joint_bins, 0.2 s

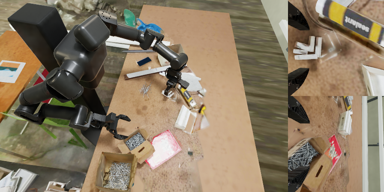R joints 58 -14 -2 -144 -11 23 -1, 275 -216 140, 82 14 -55, 15 -99 -3, 105. L joints -65 25 -70 -55 78 79 15, 486 216 47, 0 -1 -100, -41 -91 0, 96. Camera 448 -538 1126, -13 52 -85, 97 24 0

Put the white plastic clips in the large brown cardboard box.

128 128 128 128 128 128 128 255 127 122 123 138 120 122 119 233
